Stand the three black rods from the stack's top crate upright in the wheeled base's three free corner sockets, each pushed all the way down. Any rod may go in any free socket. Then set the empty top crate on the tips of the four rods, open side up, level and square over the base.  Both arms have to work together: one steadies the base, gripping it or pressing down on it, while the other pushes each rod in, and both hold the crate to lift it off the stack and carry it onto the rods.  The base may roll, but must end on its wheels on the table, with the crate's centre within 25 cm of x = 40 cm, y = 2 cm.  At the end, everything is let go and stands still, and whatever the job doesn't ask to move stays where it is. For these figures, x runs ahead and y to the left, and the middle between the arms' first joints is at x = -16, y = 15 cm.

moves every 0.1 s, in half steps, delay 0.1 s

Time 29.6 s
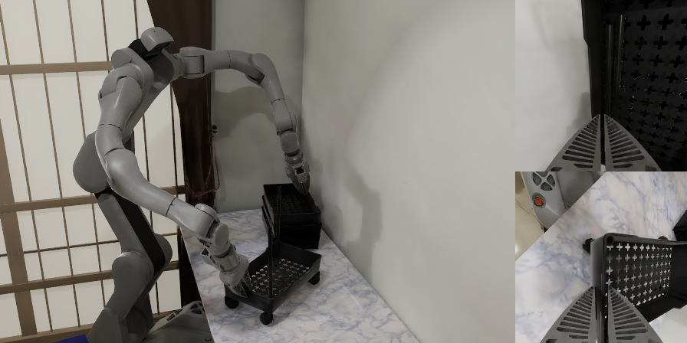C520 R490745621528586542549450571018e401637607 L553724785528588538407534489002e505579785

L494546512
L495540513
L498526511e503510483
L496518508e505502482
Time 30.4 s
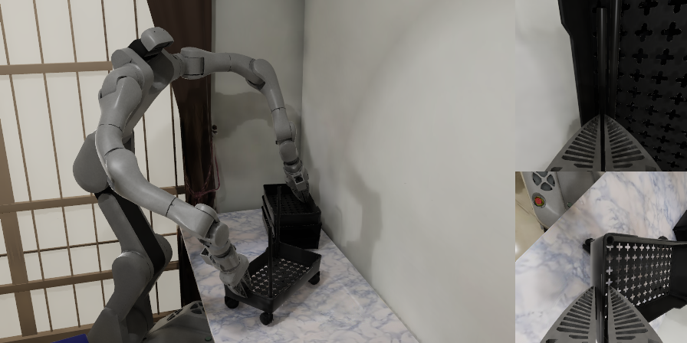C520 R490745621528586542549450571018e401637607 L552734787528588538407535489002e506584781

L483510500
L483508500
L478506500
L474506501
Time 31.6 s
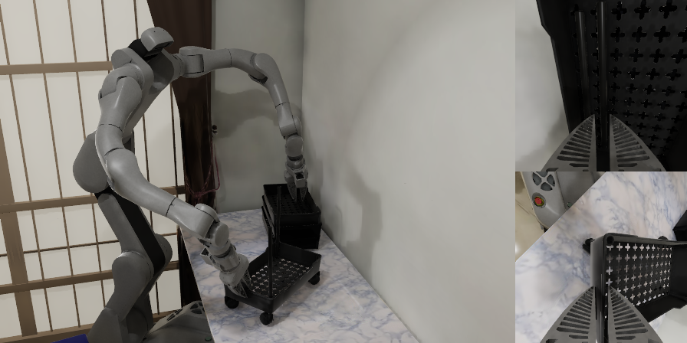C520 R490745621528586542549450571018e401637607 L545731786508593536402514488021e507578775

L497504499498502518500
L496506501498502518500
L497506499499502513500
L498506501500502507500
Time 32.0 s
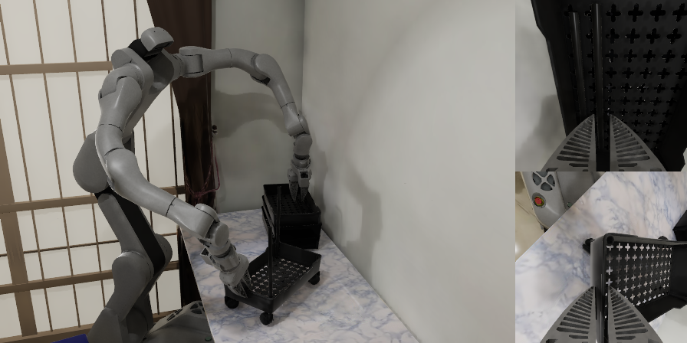C520 R490745621528586542549450571018e401637607 L545732786498594534401503488021e508578770

L498504504
L496502505
L496502505
L496502505
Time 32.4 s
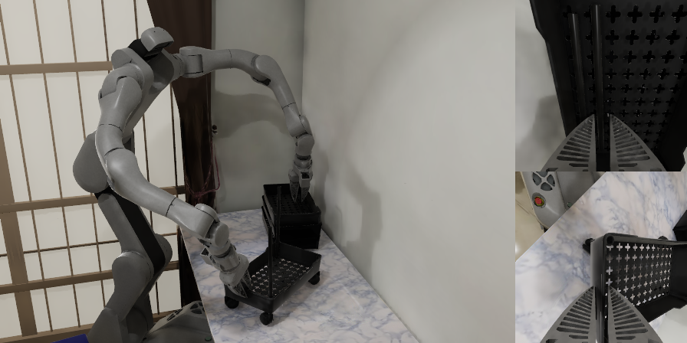C520 R490745621528586542549450571018e401637607 L545732786497594534401501488021e508579769

L496500505
hold
hold
hold
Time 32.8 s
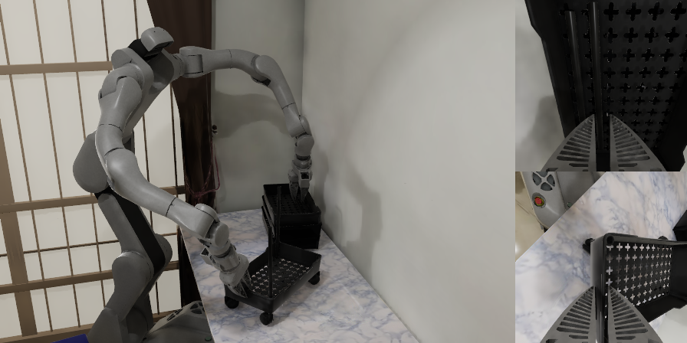C520 R490745621528586542549450571018e401637607 L544732786496594535401500489021e508580769

hold
L502502503500498500500
L506504505500496500500
L506506505498494501500
L504506499
L502508496
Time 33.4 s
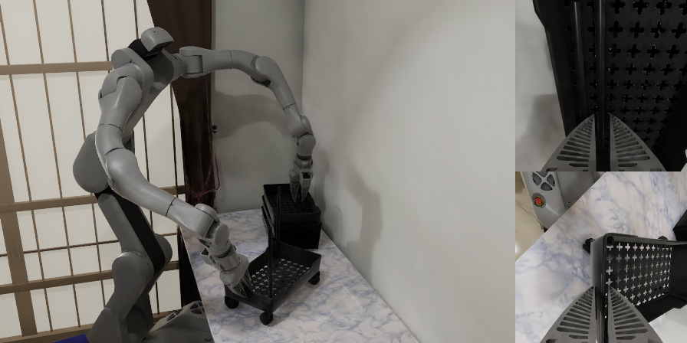C520 R490745621528586542549450571018e401637607 L545733788495594535401500486021e508581769

L501510494
L501508494
L501510494
L501512494
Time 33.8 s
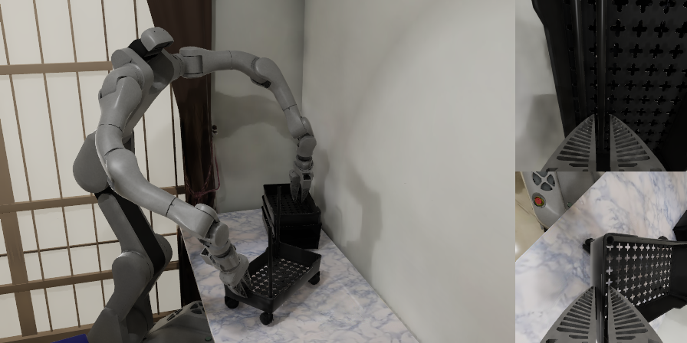C520 R490745621528586542549450571018e401637607 L545734788495594534401500485021e508582768

L501510494
L500508493
L500506493
L501506494
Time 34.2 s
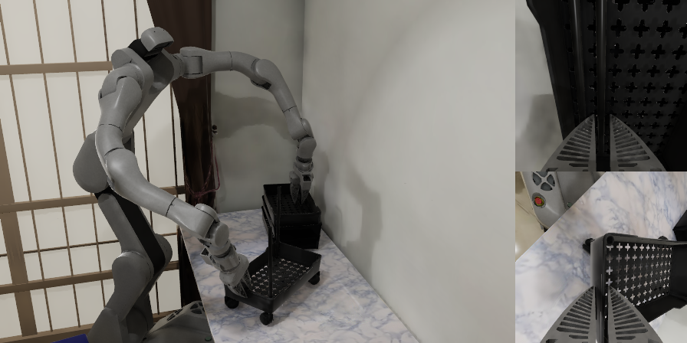C520 R490745621528586542549450571018e401637607 L545736788495594534401500485021e508583768

L501506494
L501506494
L503508493
L503508493
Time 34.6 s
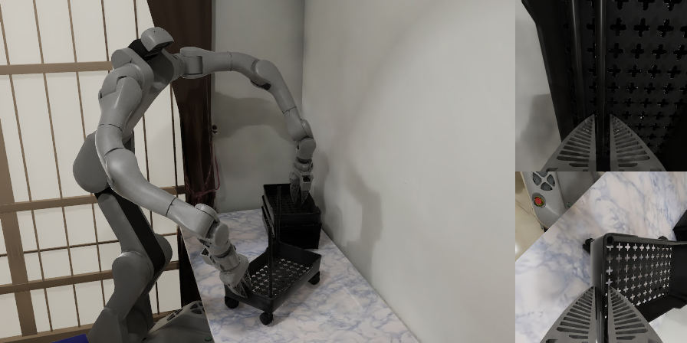C520 R490745621528586542549450571018e401637607 L545737788495594534401500485021e508584768

L500506493
L500500500
hold
L501498497
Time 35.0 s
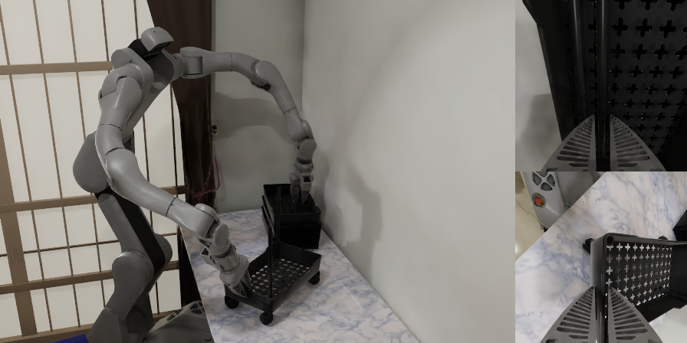C520 R490745621528586542549450571018e401637607 L545737788495594534401500485021e508584767

hold
L502502499
hold
L502502499500500500478
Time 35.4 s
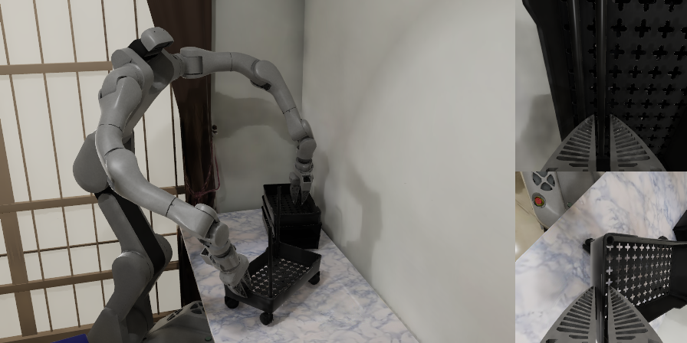C520 R490745621528586542549450571018e401637607 L545737788495594534401500486022e508584768

L502502499500500500478
L501502497500500500490
L499502498500500500490
L499502498500500500490
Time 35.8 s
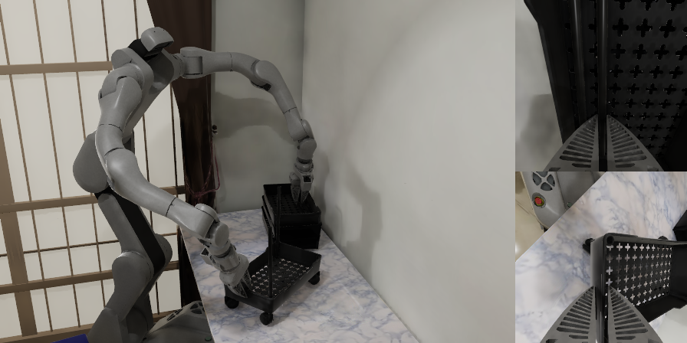C520 R490745621528586542549450571018e401637607 L545737788495594534401500485010e508584768

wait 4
L499498498
L499494498
L495476496
L493458497
L476434487493500505490
L457420474488502511490
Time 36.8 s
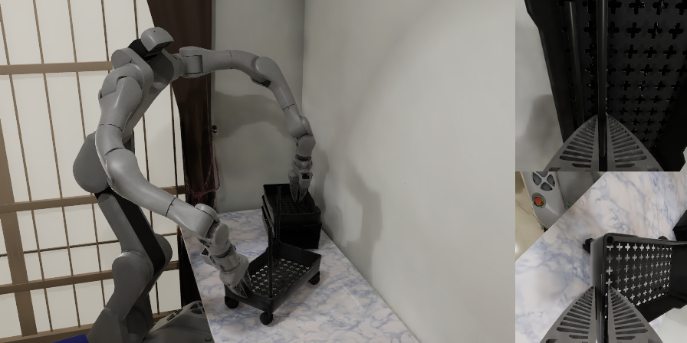C520 R490745621528586542549450571018e401637607 L543732787493594534401498486010e507579770

L436402454478504518490
L422394440472506522490e467404586
L415390427467508526490e456414591
L410390426467508526490
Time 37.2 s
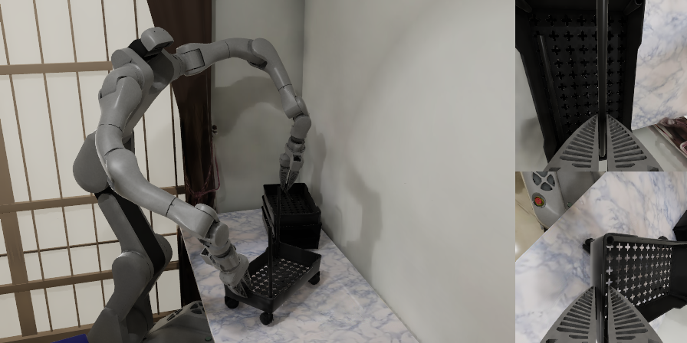C520 R490745621528586542549450571018e401637607 L524711777477596518403478493010e502561784

L417408412467508518490
L428424397468508513490
L436458376471508503490
L442484360473508497490e487514531
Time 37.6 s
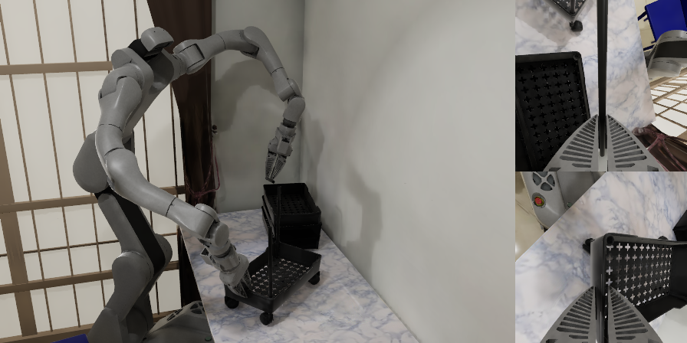C520 R490745621528586542549450571018e401637607 L510698761468595502405468503010e496553795

L443498352475508493490e499528520
L433512361478506493490
L430516361478506493490
L435514358479508490490
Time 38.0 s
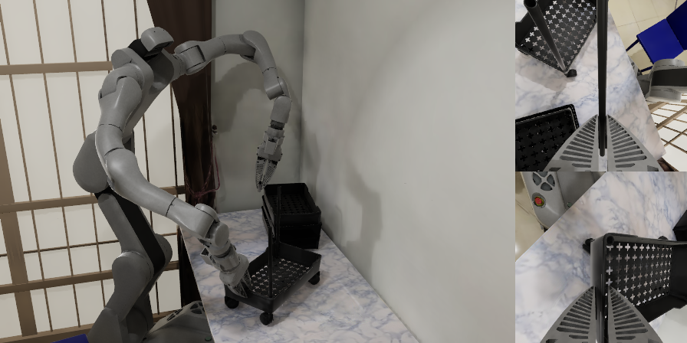C520 R490745621528586542549450571018e401637607 L499697727475595483404478514010e497557796

L437514361477506492490
L437514364474504494490e522556480
L444514366467494494490e510574508
L441520380463484496490
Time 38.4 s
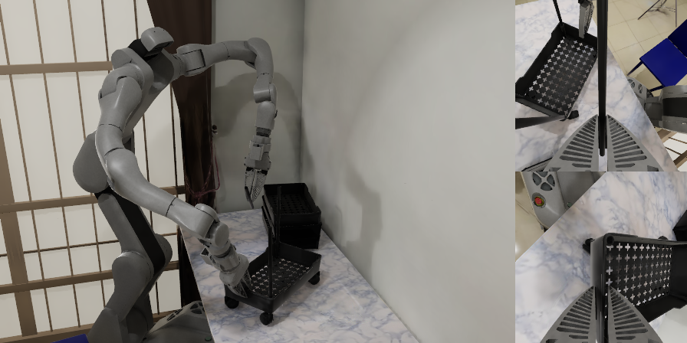C520 R490745621528586542549450571018e401637607 L491698701482593468403488519010e501563792

L446518384457478498490
L454512378454476498490
L458510380453474496490
L456510380453474496490e492624491
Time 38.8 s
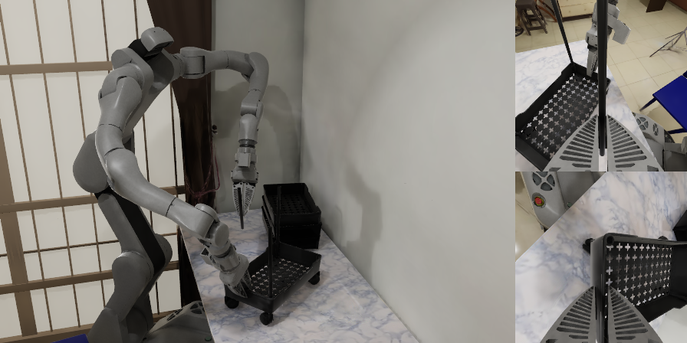C520 R490745621528586542549450571018e401637607 L484700676494579440400497506010e501580793

L450512379454476498490e487640475
L445522385456476499490
L444522388456476499490
L447518386456478499490
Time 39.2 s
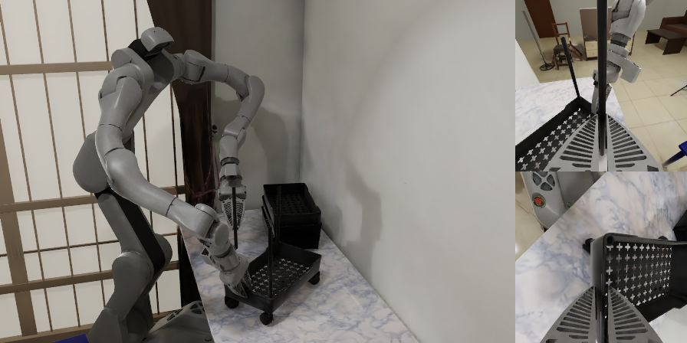C520 R490745621528586542549450571018e401637607 L479701651511555417401502489010e498605787

L454526410467484501490
L460534433477488502490e439606450
L479536463487492502490e450572474
L482546491495496503490
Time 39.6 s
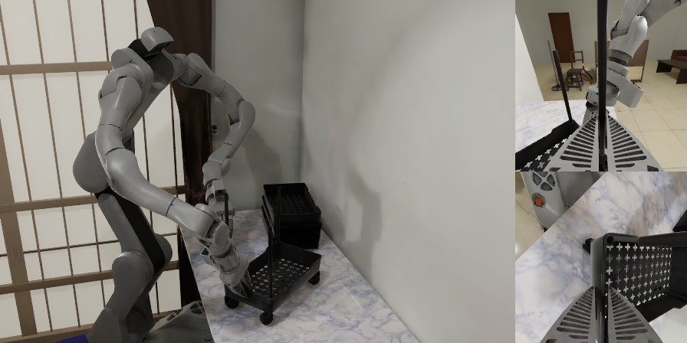C520 R490745621528586542549450571018e401637607 L473706635521536409403500478010e490628775

L492530498
L498512497
hold
L503498498
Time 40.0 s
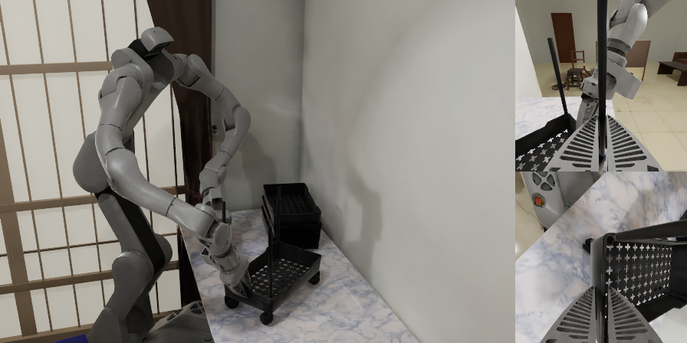C520 R490745621528586542549450571018e401637607 L471712635522535409403499476010e486633774

L503496498
L503496498
L503496498
L503496498
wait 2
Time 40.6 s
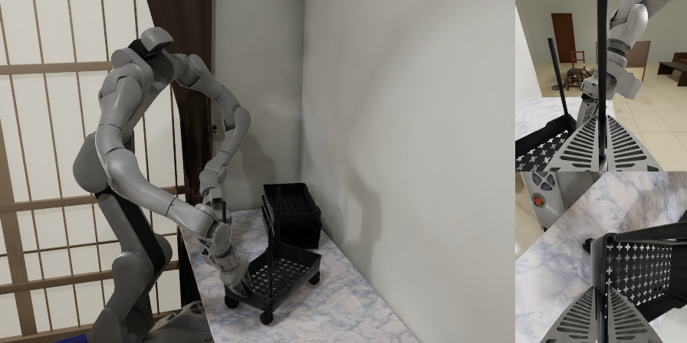C520 R490745621528586542549450571018e401637607 L472711634522535409403499476010e485633773

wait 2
L500502500
L500506500
L500512500
L501516502
L500512500
L500508500
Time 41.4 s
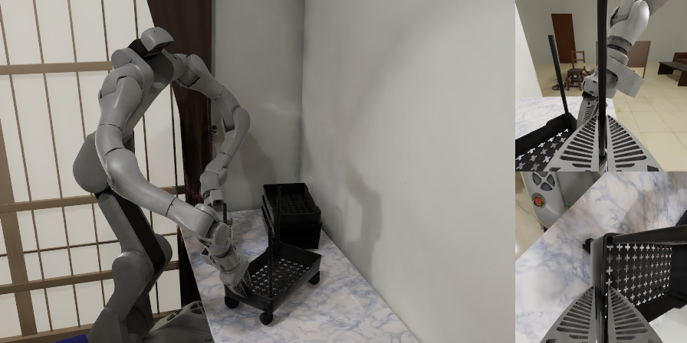C520 R490745621528586542549450571018e401637607 L472714634522535409403499476010e485634773

L497504499
hold
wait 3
L500504500
L500508500
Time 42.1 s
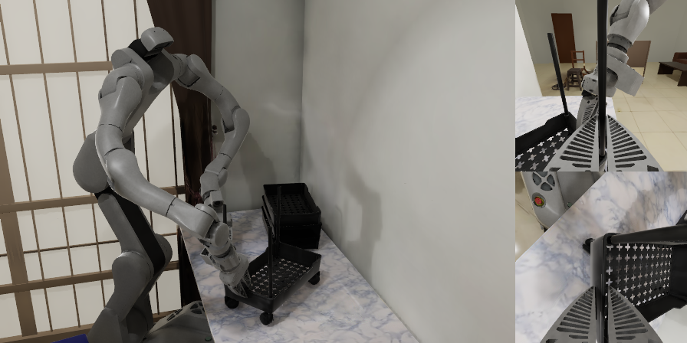C520 R490745621528586542549450571018e401637607 L472714634522535409403499476010e485634773

L500508500
L498508501
L498510501
L497508499
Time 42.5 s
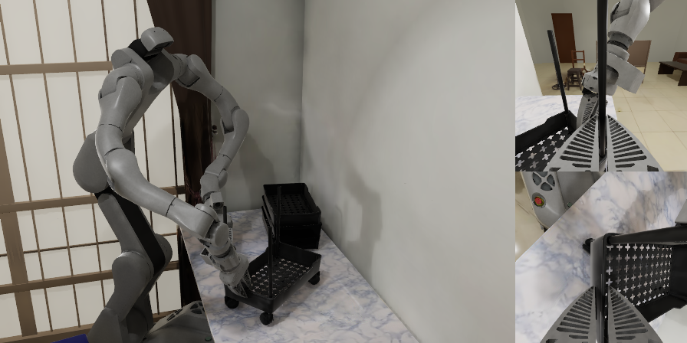C520 R490745621528586542549450571018e401637607 L472716635522535409403499476010e484635772

L499508498502500499490
L500510500
L498510501
L499512503
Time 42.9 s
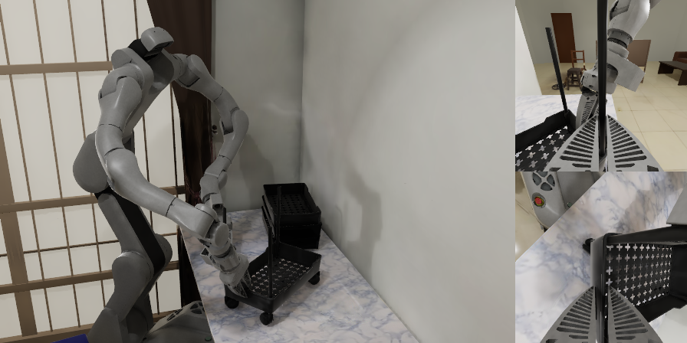C520 R490745621528586542549450571018e401637607 L472717634522535409403500476010e483636772

L501514502
L501512502
L500510500
L500512500
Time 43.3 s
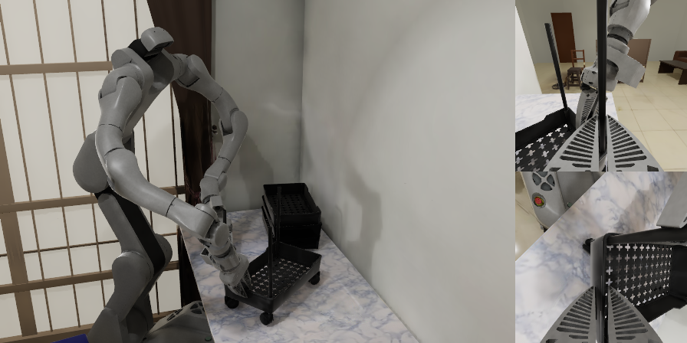C520 R490745621528586542549450571018e401637607 L472719634522535409403500476010e483636771

L500510500
L498510501
L498510501
L500510500
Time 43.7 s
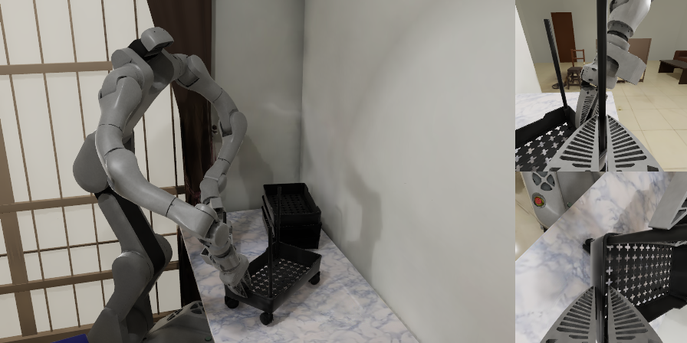C520 R490745621528586542549450571018e401637607 L472721634522535409403500476010e482637770

L500508500
L500508500
L500508500
L500508500
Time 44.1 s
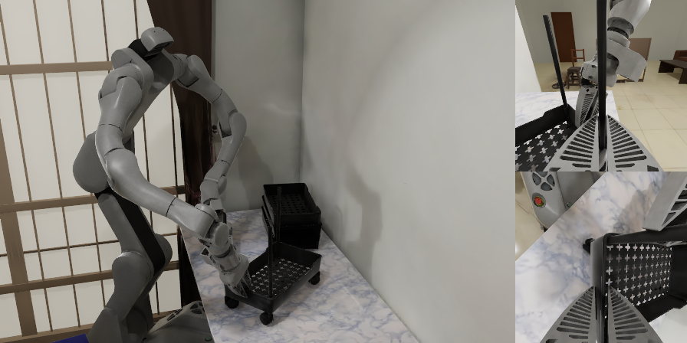C520 R490745621528586542549450571018e401637607 L472722634522535409403500476010e481638770

L498508501
L500500500
hold
hold
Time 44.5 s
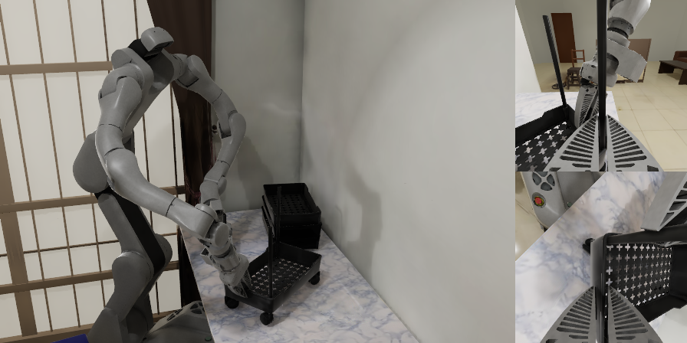C520 R490745621528586542549450571018e401637607 L472722634522535409403500476010e481638769

hold
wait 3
L504502502498500504490
L507500503497500509490
L507498503497500507490
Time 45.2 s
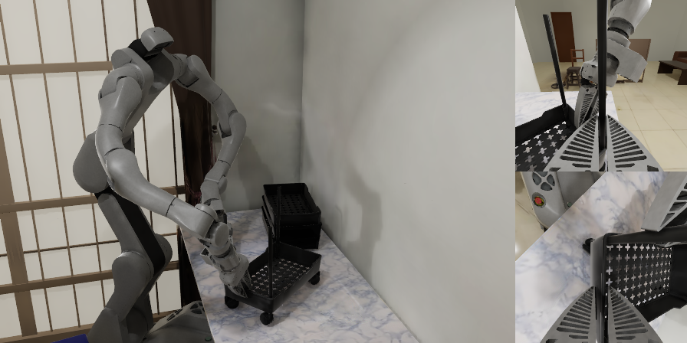C520 R490745621528586542549450571018e401637607 L472722634521535409403498477010e481638770

hold
L500500500500500500530
L500500500500500500530
L502500499500500500524
